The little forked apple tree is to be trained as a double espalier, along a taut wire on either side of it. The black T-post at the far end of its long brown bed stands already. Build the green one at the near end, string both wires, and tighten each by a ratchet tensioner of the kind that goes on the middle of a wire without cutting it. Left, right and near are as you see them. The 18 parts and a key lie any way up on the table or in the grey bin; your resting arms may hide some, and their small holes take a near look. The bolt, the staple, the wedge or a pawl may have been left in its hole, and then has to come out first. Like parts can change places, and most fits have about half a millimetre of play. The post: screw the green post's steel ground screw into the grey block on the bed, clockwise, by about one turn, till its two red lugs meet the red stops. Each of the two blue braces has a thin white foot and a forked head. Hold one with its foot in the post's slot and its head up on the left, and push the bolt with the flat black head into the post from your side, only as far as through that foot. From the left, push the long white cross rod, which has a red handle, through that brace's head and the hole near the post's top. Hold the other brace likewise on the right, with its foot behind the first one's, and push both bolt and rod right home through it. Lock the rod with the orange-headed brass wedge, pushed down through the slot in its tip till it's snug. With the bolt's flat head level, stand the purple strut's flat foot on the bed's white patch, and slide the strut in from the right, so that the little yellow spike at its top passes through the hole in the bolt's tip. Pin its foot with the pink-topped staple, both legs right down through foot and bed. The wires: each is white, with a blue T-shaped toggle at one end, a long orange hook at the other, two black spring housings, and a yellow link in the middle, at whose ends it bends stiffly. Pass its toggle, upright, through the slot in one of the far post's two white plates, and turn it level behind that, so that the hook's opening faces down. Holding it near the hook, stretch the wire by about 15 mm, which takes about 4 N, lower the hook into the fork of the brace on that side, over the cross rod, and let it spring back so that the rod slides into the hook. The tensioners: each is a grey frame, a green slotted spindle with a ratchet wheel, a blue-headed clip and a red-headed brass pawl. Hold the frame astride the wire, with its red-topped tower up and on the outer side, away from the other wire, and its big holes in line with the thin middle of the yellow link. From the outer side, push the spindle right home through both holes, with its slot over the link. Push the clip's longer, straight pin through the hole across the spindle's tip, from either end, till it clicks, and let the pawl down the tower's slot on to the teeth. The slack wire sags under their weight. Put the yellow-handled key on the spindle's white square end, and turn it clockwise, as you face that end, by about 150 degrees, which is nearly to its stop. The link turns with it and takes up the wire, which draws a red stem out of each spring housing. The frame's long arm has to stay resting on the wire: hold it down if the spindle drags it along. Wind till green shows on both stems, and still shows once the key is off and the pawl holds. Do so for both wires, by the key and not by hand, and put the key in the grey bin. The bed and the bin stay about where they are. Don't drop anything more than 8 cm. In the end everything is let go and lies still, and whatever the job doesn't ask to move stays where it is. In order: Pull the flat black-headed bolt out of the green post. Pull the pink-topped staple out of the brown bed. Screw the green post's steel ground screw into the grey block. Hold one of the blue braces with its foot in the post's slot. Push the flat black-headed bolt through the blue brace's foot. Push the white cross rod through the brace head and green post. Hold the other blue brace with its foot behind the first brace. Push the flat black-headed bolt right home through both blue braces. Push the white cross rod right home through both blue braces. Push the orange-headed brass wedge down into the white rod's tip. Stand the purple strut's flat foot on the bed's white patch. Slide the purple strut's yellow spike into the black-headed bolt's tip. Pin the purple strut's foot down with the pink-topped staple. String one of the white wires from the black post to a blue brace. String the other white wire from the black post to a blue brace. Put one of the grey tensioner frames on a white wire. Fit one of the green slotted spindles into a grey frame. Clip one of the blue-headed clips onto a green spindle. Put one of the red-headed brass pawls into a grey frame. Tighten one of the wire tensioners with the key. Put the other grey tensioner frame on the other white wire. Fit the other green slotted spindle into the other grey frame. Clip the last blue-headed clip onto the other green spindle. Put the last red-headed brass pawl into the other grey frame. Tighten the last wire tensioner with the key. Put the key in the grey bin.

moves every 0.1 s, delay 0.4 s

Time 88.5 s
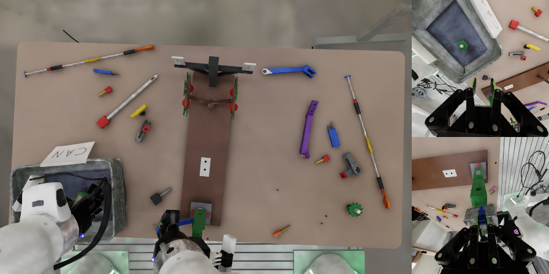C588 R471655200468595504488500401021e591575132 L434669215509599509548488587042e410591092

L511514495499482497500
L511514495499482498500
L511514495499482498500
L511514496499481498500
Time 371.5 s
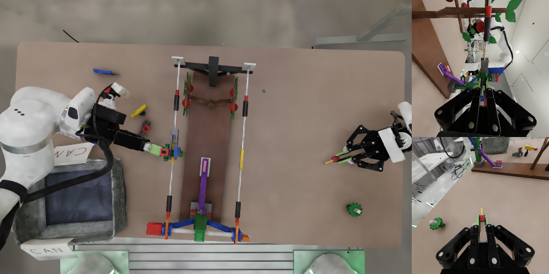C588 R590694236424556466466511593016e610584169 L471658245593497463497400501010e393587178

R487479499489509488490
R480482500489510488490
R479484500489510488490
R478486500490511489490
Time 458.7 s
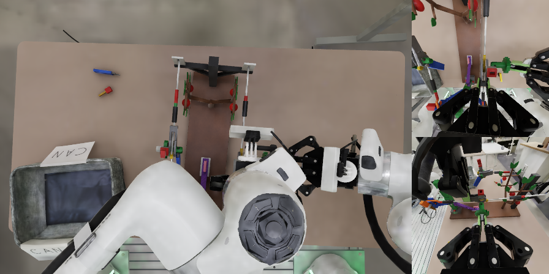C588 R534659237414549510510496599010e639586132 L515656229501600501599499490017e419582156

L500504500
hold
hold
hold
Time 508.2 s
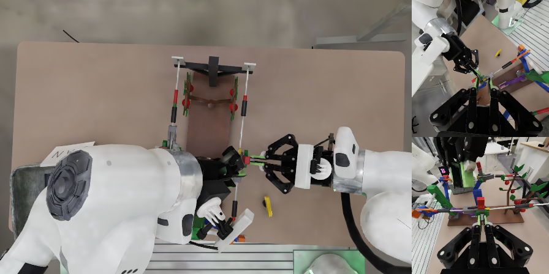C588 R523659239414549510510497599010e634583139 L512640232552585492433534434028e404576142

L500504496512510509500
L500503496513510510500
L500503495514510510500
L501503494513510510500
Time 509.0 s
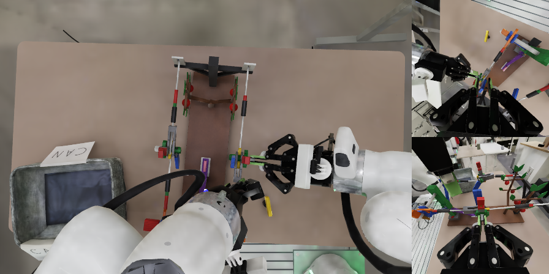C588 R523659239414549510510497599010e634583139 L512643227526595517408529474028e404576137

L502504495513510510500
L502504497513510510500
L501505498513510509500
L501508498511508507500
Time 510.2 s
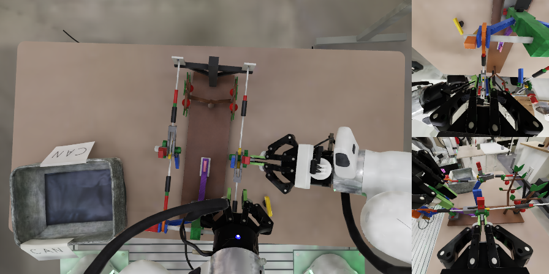C588 R523659239414549510510497599010e634583139 L513649224509587548401504512028e405576131

L502500501
L502500501
L502500501
L502500501
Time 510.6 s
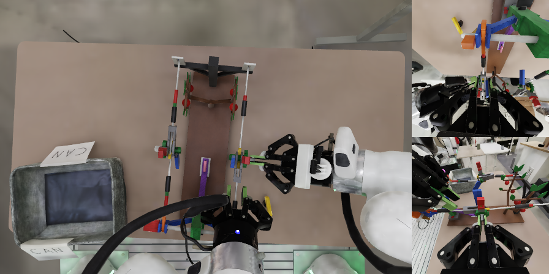C588 R523659239414549510510497599010e634583139 L513651224510587548401504512028e405576132

hold
hold
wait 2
L501507504
L501513508
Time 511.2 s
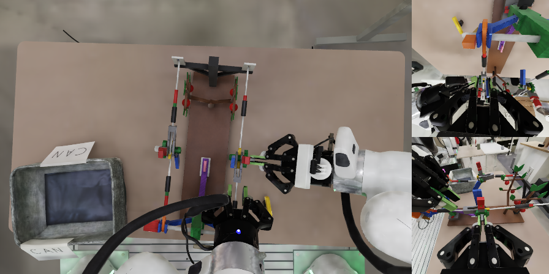C588 R523659239414549510510497599010e634583139 L513651225510587548401504512028e406576133

L501512507
L501509505
L501506503
L501508503
L501508504
L500506504
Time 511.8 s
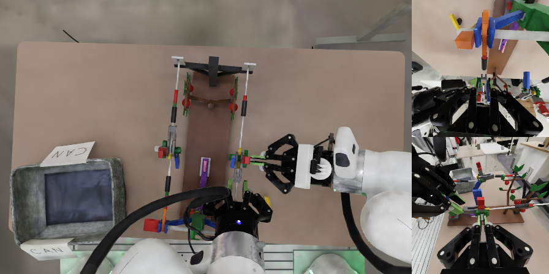C588 R523659239414549510510497599010e634583139 L514655227510587548401504512028e407576135

L500504502
L500505502
L500506502
L500505502
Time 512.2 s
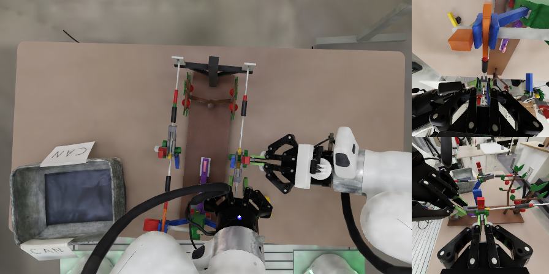C588 R523659239414549510510497599010e634583139 L514658229510587548401504512028e408577137

L500502501500500500472
L500500500500500500472
L500499500500500500474
L500500499500500500482
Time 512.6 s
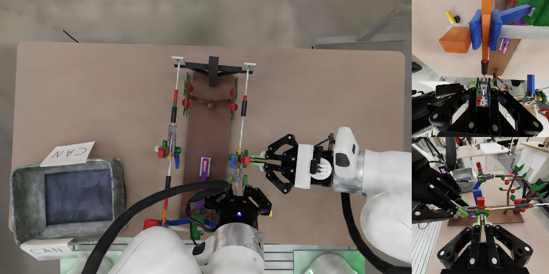C588 R523659239414549510510497599010e634583139 L515660230510587548401504512028e408577138

L500500499500500500482
L500500499500500500482
L500500499
L500500499
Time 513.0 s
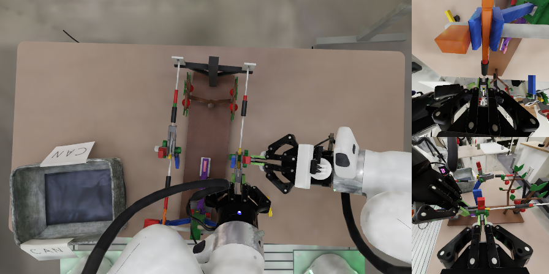C588 R523660239414550510510497599010e634583139 L515660230510587548401504512018e408577139

L500500499
hold
L500500500
L500500500
hold
hold
R500500500500500500514
R500500500500500500513
R500500500500500500513
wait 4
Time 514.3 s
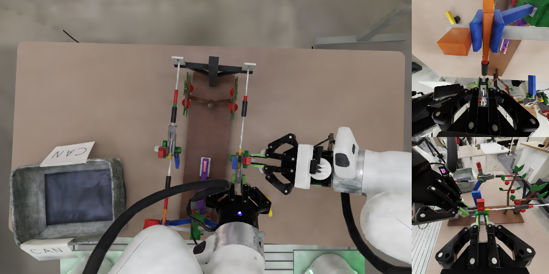C588 R523659239414549510510497599023e634583139 L515660229510587548401504513018e408577139

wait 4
R506496500
R512493499
R518489497
R520488496
R516491497499501500540
R511494497499501500540
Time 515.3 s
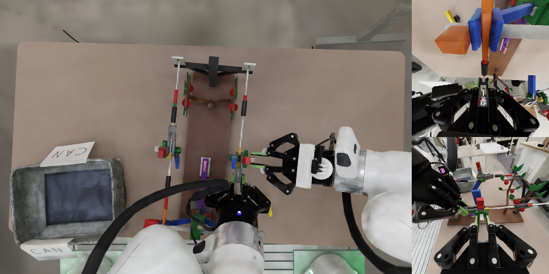C588 R525658239414550511511497599023e635584137 L515660230510587548401504512018e408577139

R509500498495506499540
R510502499490512499535
R511504499489515499526
R509505498489515499516
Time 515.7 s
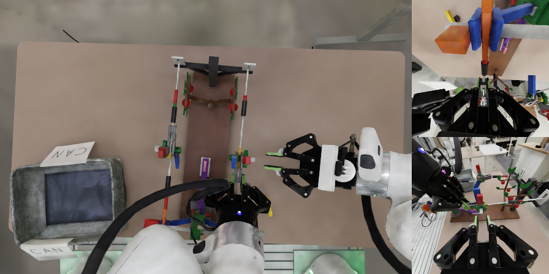C588 R532655238413549511512498599035e638585130 L515660230510587548401504512018e408577139

R509507499489515499507
R508507499489515499500
R507507497489515500500
R507508495489515500500
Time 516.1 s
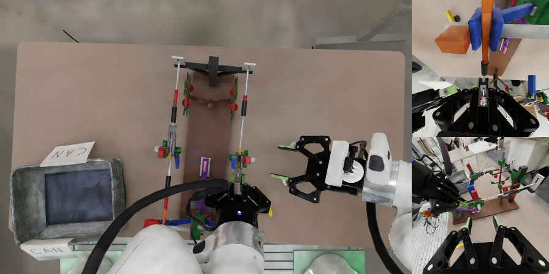C588 R537656238417552520531514594071e637585125 L515660230510587548401504512018e408577139

R506508494489515499500
R504508493488515499500
R502507492488515499500
R503508491489515499500
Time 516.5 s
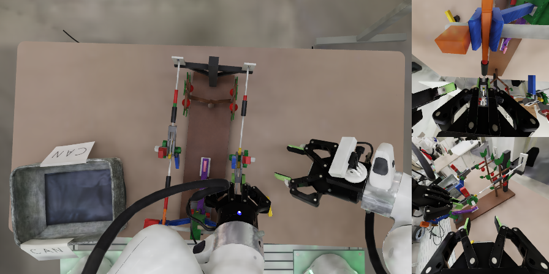C588 R540660237422556529551529581070e635585119 L515660230510587548401504512018e408577139

R503508490489515499500
R502507490489515499500
R502507490489515499500
R502507490488515499500
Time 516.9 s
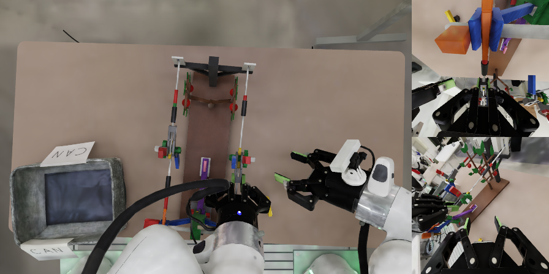C588 R542663234430562535567541562070e630584113 L515660230510587548401504512018e408577139

R502507490488515499500
R501507490489514499500
R501508489489514499500
R501508489488515499500e475503479
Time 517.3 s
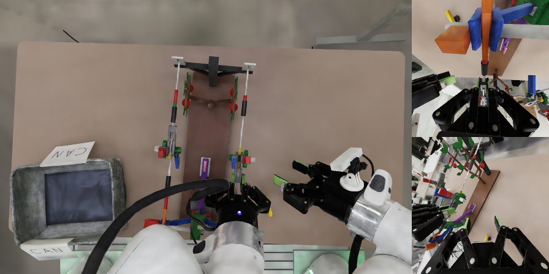C588 R543667230438568539578550537070e624584106 L515660230510587548401504512018e408577139

R501506489488515499500e474504478
R501506489488515499500
R500506489488515499500
R500507489488514498500
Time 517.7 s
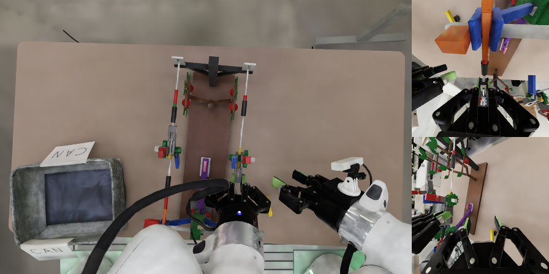C588 R543670226446575539583555510070e616585099 L515660230510587548401504512018e408577139

R500507489488514498500
R500506490488515499500
R501506490489515499500
R500507489489515499500
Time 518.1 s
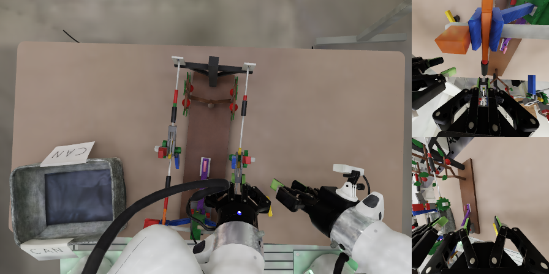C588 R543673222455582536583553482070e607587093 L515660230510587548401504512018e408577139

R500506489488515499500
R500506489488515499500e480505493
R500506490488514499500e480504495
R500507490488514499500
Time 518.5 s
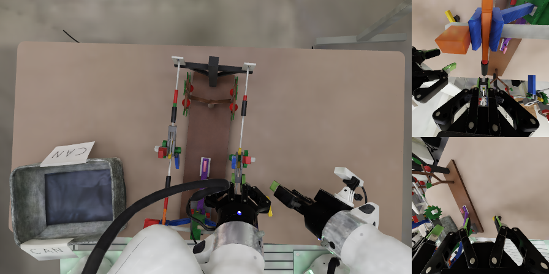C588 R544676218462587531575548455070e600588089 L515660230510587548401504512018e408577139

R499506490488515499500
R499506490488515499500
R499507490488514499500
R499508490488514499500
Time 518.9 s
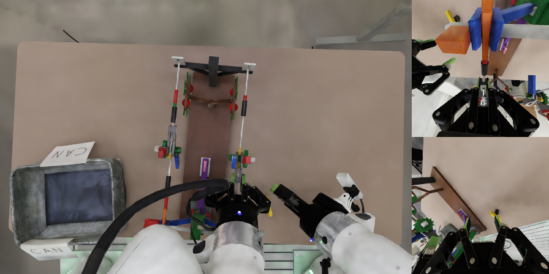C588 R544679213468592522563538432070e594590087 L515660230510587548401504512018e408577139

R499508491488515499500
R498507491488515499500
R498507491488514499500
R498508491488514500500
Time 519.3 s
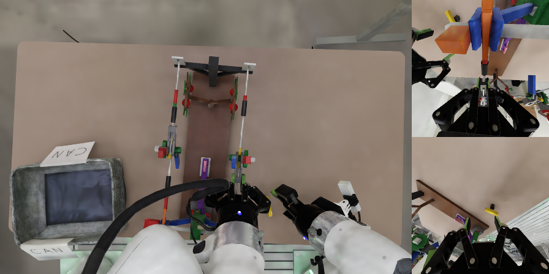C588 R544682209472595513545525414070e590590088 L515660230510587548401504512018e408577139

R498509493490512500500
R497509494493508500500
R496508495495506499500
R497505496496504500500
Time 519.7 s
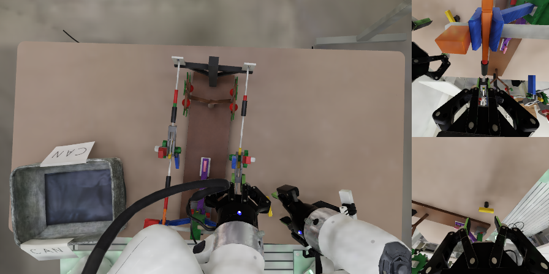C588 R543685205474597502524508403070e586588091 L515660230510587548401504512018e408577139

R497505499
R497506500e494500503
R496508500e494500503
R497507500
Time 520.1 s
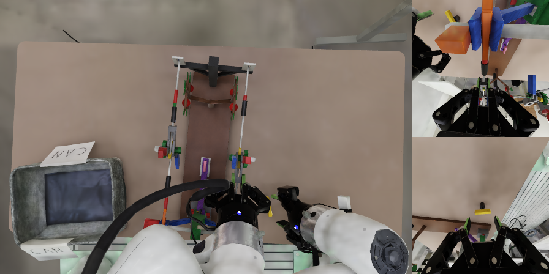C588 R543689202474597497515500401070e584587094 L515660230510587548401504512018e408577139

R498504500
R498502500
R498501500
hold
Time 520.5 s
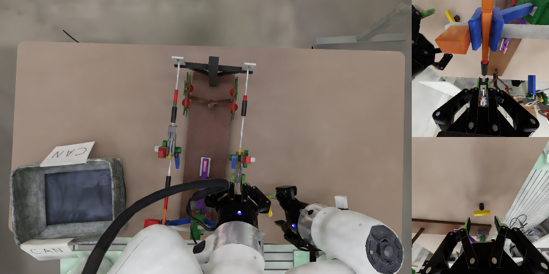C588 R542691202474597496515500401070e583587095 L515660230510587548401504512018e408577139

hold
hold
hold
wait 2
R497508500
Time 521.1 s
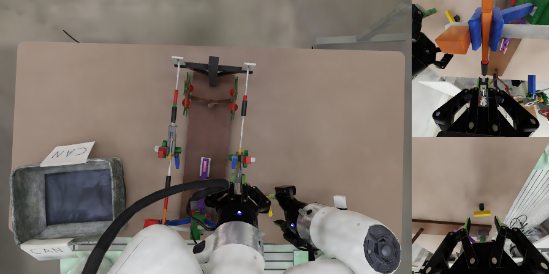C588 R542691202474596496515500401070e583586095 L515660230510587548401504512018e408577139

R494516499
R493523499
R494523499
R496515500
R497510500
R499503500501499500460
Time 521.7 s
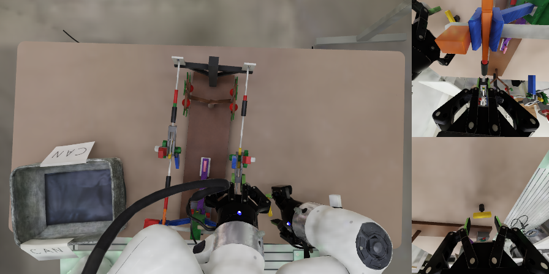C588 R540697202474596496515500401070e583585098 L515660230510587548401504512018e408577139

R500501499500499500460
R501500499500500500460
R501500500500500500460
R501500500500500500460
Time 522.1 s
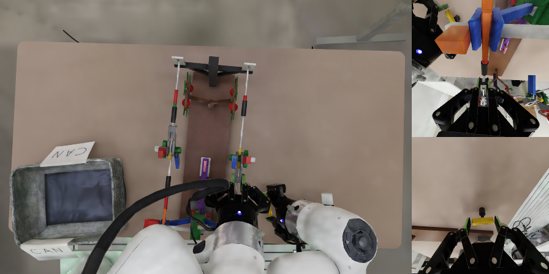C588 R538701202474596496515500401067e583583102 L515660230510587548401504512018e408577139

R501500500500500500460
hold
hold
hold
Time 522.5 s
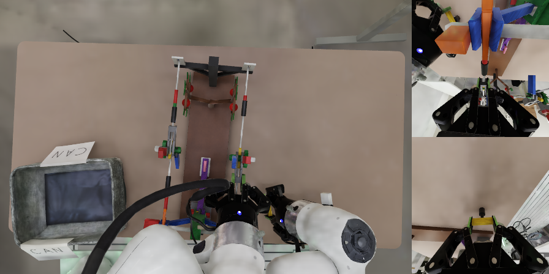C588 R538701202474596496516500401057e583583102 L515660230510587548401504512018e408577139

hold
R500495499
R500490499
R500484499
R499481500
R500480500
R500480500
R500488499
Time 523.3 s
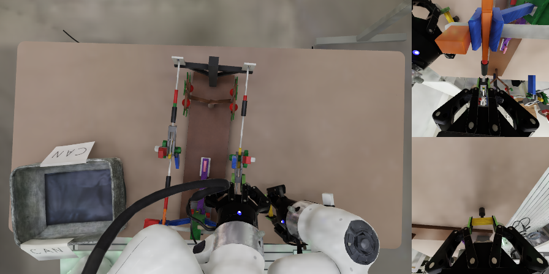C588 R539698202474596496516501401057e583584100 L515660230510587548401504512018e408577139

R499496499
hold
hold
hold
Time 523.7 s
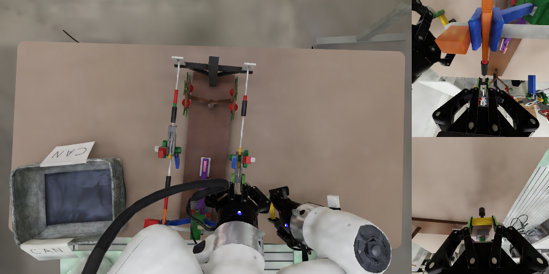C588 R539691202474596496516500401057e583586096 L515660230510587548401504512018e408577139

hold
hold
hold
hold
R500498504503498503490
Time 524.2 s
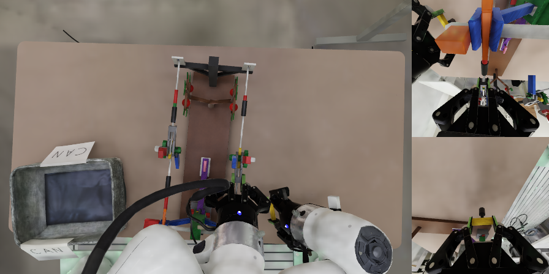C588 R538691202474596496516500401057e583586095 L515660230510587548401504512018e408577139

R500495508506495506490
R500492510508492510490
R500491511510490512490
R499490513511490513490
R500490513511490513490
R499489513511489513490
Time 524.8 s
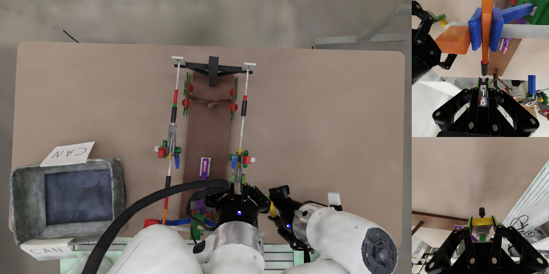C588 R538690205467595501522509403057e585586095 L515660230510587548401504512018e408577139

R498489514511489513490
R499491514511490513490
R499490515511490513490
R499489514512490513490
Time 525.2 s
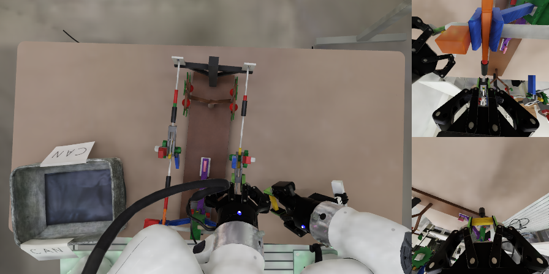C588 R538685211451586510534530411057e591585096 L515660230510587548401504512018e408577139

R498489514512489513490
R498489514511489513490
R498488515511489513490
R499487515511489513490
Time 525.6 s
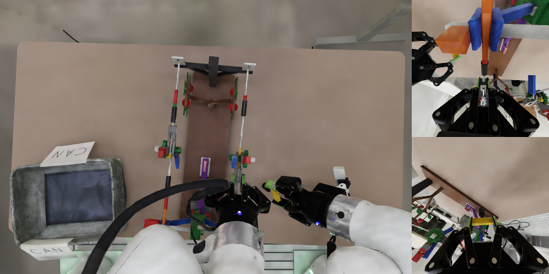C588 R538681217435574515540550423057e595582102 L515660230510587548401504512018e408577139

R499487514511490513490
R499487514511490513490
R499487514512489513490
R500487514512489513490
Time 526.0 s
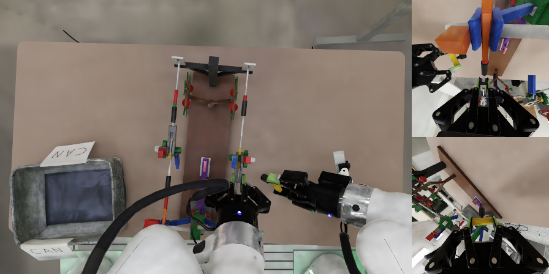C588 R538676223420558515540571442057e598578112 L515660230510587548401504512018e408577139

R501486515511490513490
R502486514511490513490
R501485513512489513490
R503484513512489513490
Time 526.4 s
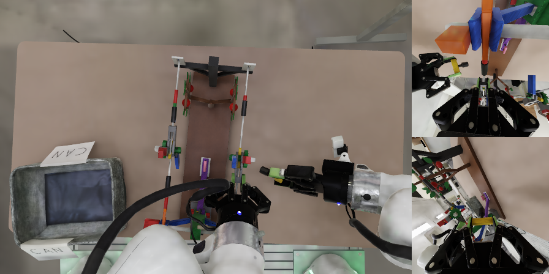C588 R538671229409541510534586462057e600576125 L515660230510587548401504512018e408577139

R504484512511489513490
R507483508511489512490
R508483504512489513490
R503483501511491512490
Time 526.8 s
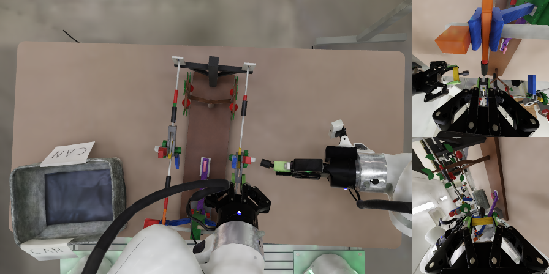C588 R538667233403525502525595480057e601576138 L515660230510587548401504512018e408577139

R497484501509492510490
R492490501505495505490
R492494502502498502490
R493498501
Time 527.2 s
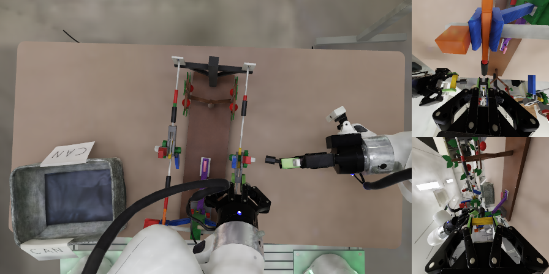C588 R540660235401508489508600500057e601577151 L515660230510587548401504512018e408577139

R494498502
R496498501
R499498501
R500498501
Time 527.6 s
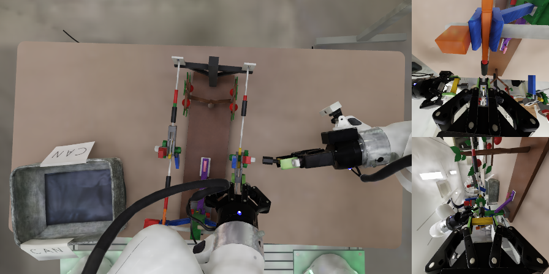C588 R537659236401506485506600503057e601578155 L515660230510587548401504512018e408577139

R500498501
R500498501
R501497501
R501498500
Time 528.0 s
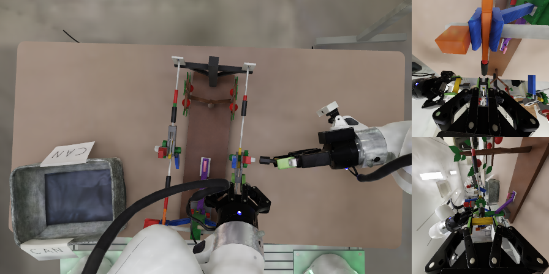C588 R536659236401506485506600503057e600578155 L515660230510587548401504512018e408577139

hold
hold
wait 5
R497500500
R494501500500501501490
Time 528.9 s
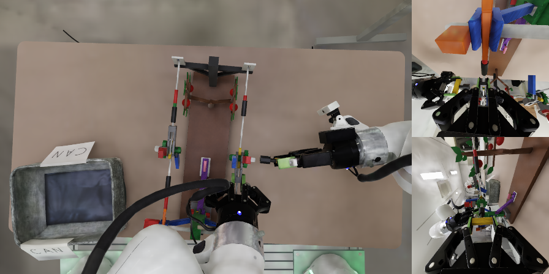C588 R536658236401505486505600503057e600578155 L515660230510587548401504512018e408577139

R493502500
R494503500
R495502501
R494501502
R493501502
R493501502501500500490
R496501502
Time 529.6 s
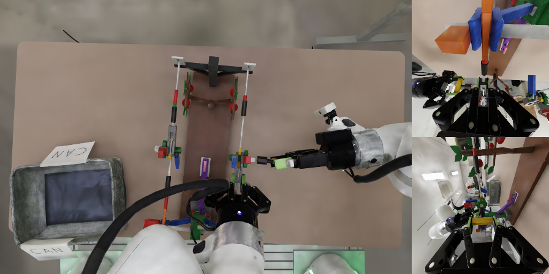C588 R534658236401504487504600503057e600578154 L515660230510587548401504512018e408577139

R498502502
R499501502
R499501502
hold
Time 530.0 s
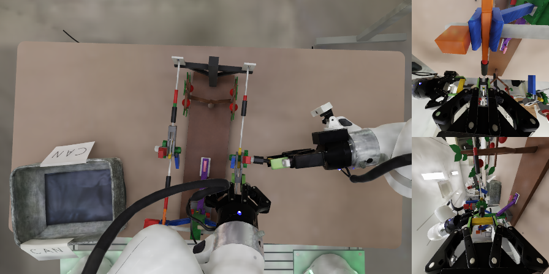C588 R532658236401504487504600504057e600578155 L515660230510587548401504512018e408577139

hold
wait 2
R498501501
R496501501
R495501501
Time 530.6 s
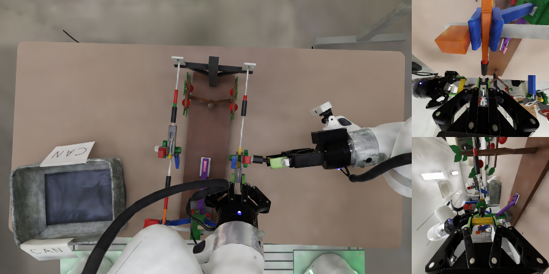C588 R532658236401504486504600504057e600578155 L515660230510587548401504512018e408577139

R495500501
R496500501
R496500501
R497500501
R498500501
